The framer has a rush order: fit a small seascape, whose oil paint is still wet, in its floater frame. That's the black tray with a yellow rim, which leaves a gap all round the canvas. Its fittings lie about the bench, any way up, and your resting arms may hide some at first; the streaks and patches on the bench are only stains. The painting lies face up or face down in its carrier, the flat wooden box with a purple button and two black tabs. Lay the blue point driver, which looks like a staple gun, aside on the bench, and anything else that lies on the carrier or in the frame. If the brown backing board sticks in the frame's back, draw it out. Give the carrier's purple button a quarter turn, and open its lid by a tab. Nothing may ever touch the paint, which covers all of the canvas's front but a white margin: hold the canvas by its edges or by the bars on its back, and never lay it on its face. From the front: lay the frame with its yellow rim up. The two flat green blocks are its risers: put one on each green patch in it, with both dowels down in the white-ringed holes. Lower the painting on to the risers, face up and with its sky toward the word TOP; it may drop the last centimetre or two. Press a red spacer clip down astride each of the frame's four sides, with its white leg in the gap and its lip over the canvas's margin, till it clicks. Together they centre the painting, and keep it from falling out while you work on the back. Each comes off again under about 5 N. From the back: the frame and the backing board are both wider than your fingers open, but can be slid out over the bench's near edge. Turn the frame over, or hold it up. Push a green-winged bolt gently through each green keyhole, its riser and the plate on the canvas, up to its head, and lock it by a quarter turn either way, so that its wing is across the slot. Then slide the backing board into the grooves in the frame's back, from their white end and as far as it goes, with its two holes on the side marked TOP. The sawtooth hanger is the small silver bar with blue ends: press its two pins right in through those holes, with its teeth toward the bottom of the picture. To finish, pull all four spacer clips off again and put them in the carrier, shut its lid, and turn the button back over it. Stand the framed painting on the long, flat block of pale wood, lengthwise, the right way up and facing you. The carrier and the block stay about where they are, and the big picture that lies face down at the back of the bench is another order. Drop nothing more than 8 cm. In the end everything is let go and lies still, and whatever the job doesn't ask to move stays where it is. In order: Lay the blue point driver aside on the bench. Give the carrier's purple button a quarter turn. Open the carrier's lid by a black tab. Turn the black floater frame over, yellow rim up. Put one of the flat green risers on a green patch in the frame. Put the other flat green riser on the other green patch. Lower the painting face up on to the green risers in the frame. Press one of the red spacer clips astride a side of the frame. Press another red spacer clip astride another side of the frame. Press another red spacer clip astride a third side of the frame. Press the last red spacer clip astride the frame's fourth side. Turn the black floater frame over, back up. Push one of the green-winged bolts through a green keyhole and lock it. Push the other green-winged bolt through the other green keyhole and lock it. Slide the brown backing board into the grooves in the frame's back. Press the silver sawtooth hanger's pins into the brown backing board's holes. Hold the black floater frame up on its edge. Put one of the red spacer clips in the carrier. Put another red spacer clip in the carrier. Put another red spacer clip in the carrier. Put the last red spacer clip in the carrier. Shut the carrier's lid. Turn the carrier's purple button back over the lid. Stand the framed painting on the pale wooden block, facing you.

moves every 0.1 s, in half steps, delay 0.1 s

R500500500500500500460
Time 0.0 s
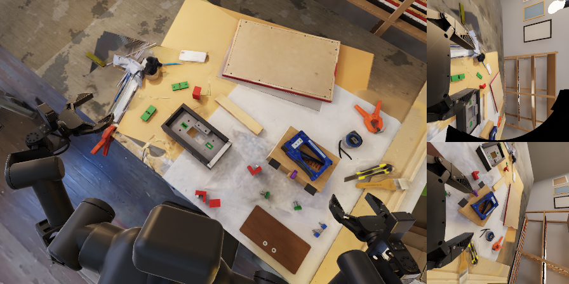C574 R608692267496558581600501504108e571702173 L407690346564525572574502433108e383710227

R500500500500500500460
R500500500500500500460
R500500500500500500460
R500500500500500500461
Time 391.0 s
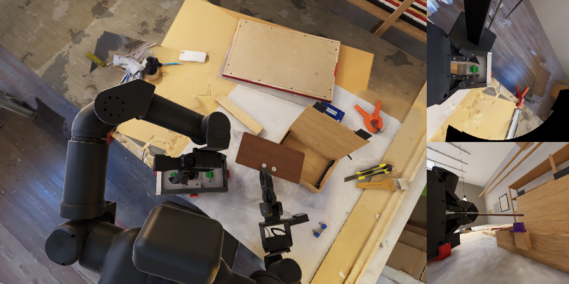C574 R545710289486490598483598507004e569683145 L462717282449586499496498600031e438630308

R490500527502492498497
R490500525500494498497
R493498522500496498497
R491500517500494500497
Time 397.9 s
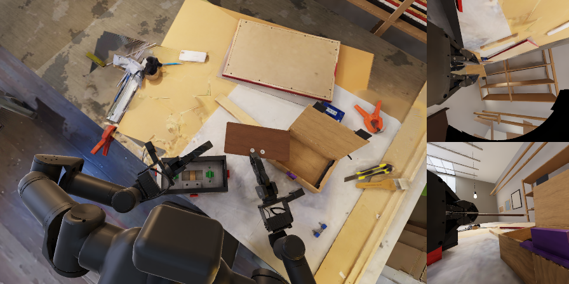C574 R536712302468491594488599505004e575691160 L498704306582504556511401490031e368683273

L495518488490500503500e496500494
L498504498
hold
hold
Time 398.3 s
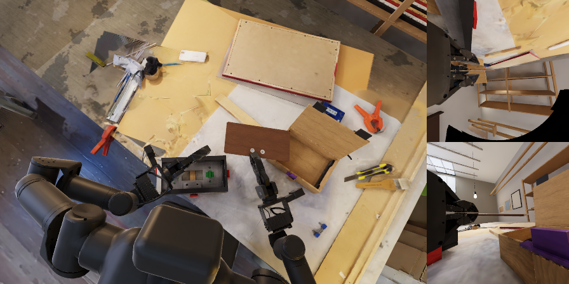C574 R536712302468491594488599505004e575691160 L497707304582507556513401495031e368684272

hold
L515502511
L533504522
L548500531500500500500
L548500531
L540496528502500500500
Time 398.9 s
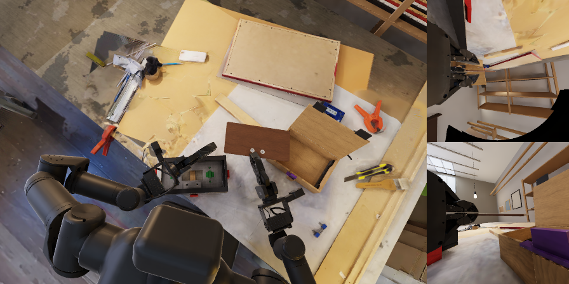C574 R536712302468491594488599505004e575691160 L505708309582509556514401496031e372687274

L523498515
L519498513
L521502515
L523498515
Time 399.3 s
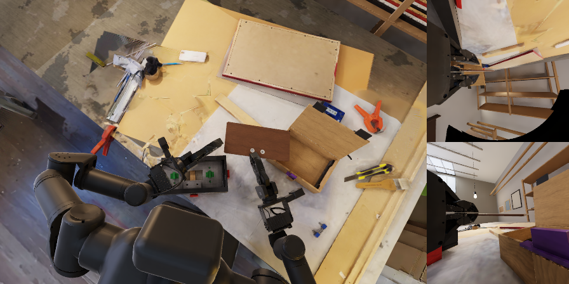C574 R536712302468491594488599505004e575691160 L509709313582509556514401495031e377690277

L519498511
L515498509
L511500509
L512498507
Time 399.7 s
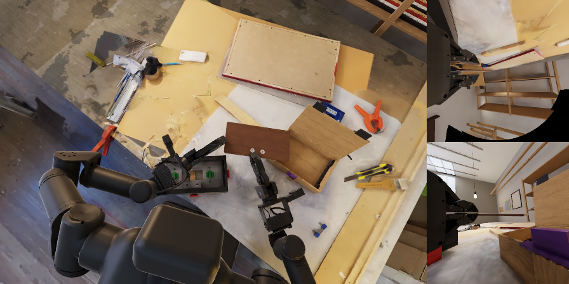C574 R536712302468491594488599505004e575691160 L512709315582509556514401495031e380691278

L512498507
L512498507
L510500507
L506498502500500500469
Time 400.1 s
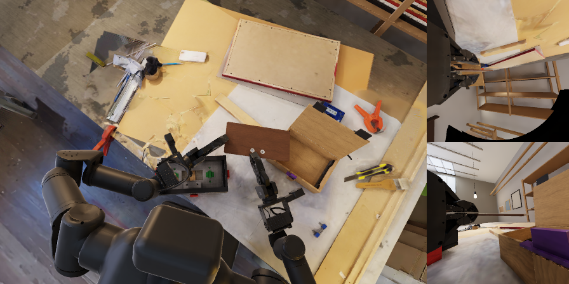C574 R536712302468491594488599505004e575691160 L514709316582509556514401495031e381692279

L504498500500498500469
L502496500500500500480
hold
hold
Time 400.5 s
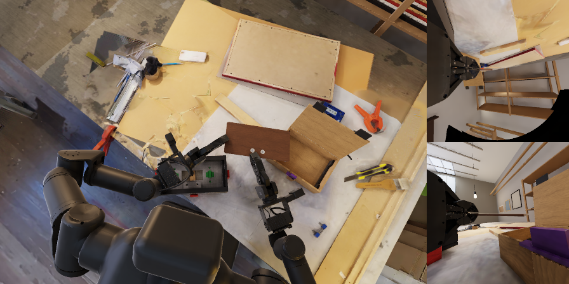C574 R537712302468491594488599505004e575691160 L514709316582509556514401495004e382692279

hold
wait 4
R500498502500500500521
R500498502500500500521
R500498500500500500517
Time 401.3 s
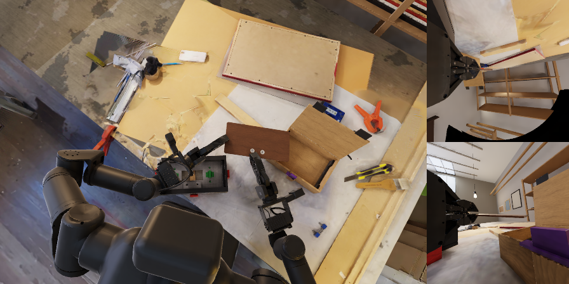C574 R536712302468491594488599505012e575691160 L514709316582510556515401496004e382692279

R502502500500500502507
hold
R504504500
R502502500
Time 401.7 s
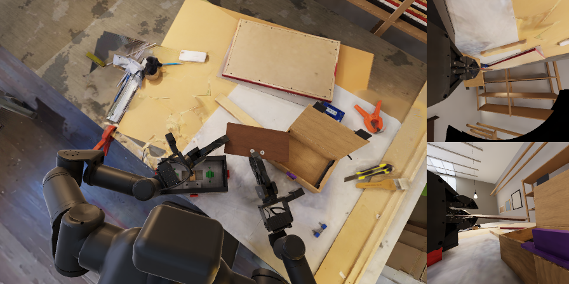C574 R536712302468491594487599505024e575691160 L514709316582510556515401495004e382692279

R502504500
R504504494
R507504488
R509504487
R507504486
R505504490
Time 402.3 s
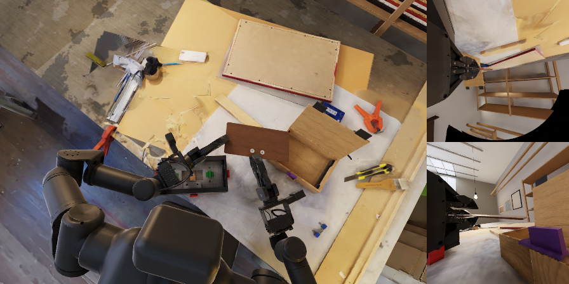C574 R537712300468491594487599505024e576690159 L514709316582509556514401495004e382692279

R505504490
R507504490
R507504490
R504504492
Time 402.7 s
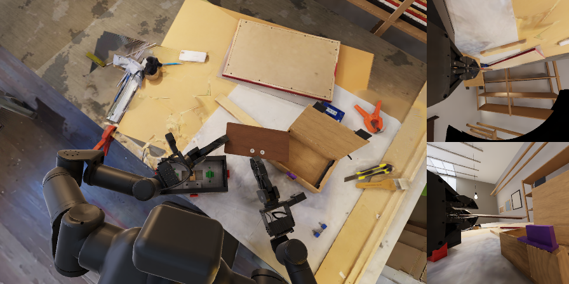C574 R538712298468491594487599505024e576688157 L514709316582509556514401495004e382692279

R504502492
R504502492
R504504494
R504504494
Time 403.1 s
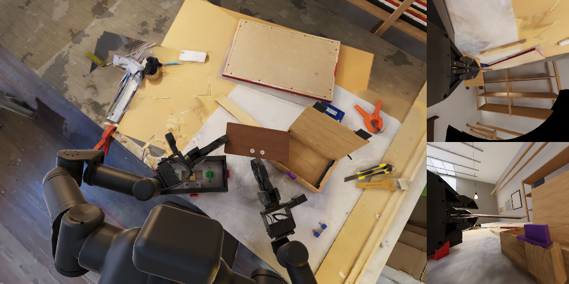C574 R538712296468491594487599505024e576687156 L514709316582509556514401495004e382692279

R506502492
R506502492
R504504492
R504504494
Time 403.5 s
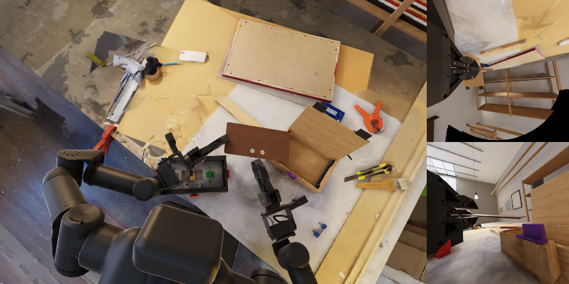C574 R539712295468491594487599505024e577685155 L514709316582509556514401495004e382692279

R504504494
R504502494
R504502496
hold
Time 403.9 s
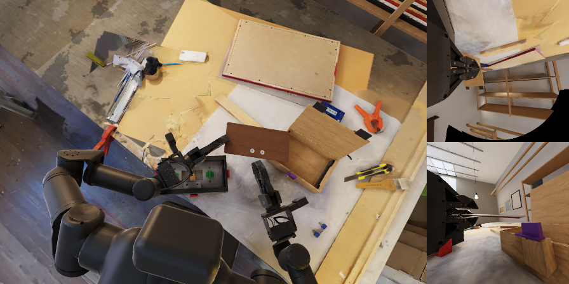C574 R539712294468491594487599505024e577685155 L514709316582509556514401495004e382692279

hold
hold
L498500502e500500500
L492500508506500500497e492492502
L479500517512502501497e482478505
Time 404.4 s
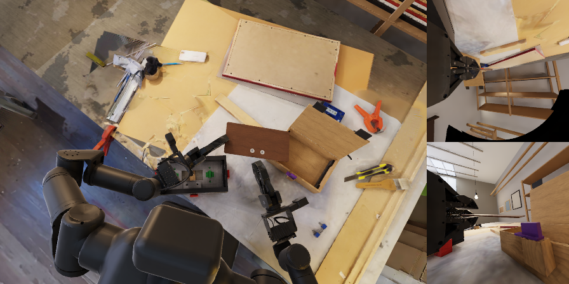C574 R539712294468491594487599505024e577684155 L514709317582508556514401494004e380691280

L468500524516504501497e470464506
L456496533520504501497e462452506
L444494539522504501497e456442503
L429490544522502501497e450434497
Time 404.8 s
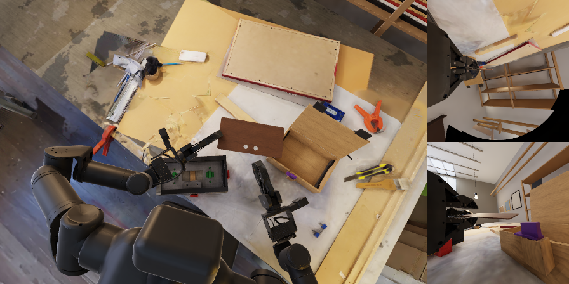C574 R539713294468491594487599505024e577684155 L505707322584499554513403479004e373682280

L417484547524502501497e449430489
L405476548524502499497e445424481
L393470550522500497497e448422473
L385460545522498497497e450424463
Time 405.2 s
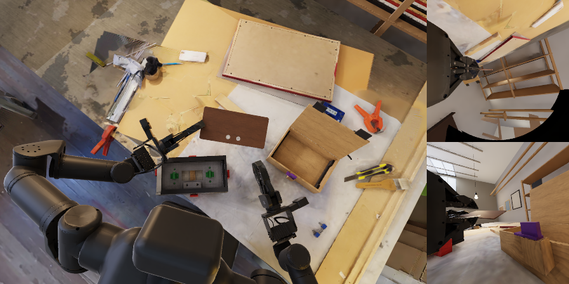C574 R539713294468491594487599505024e577684155 L486701331585488551510408463004e363668276

L377452541522496495497e453426453
L372444534521496491497e457432445
L368440526519494491497e461438442
L371436518519492489497e468444438
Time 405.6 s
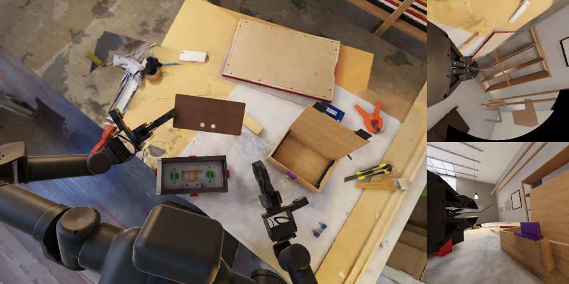C574 R539713294468491594487599505024e577684155 L460689337583474550504414449004e354654266

L379436511517490487497e474456438
L389438505515490487497e480466439
L402444498515492489497e483472445
L418454495513492491497e489478453
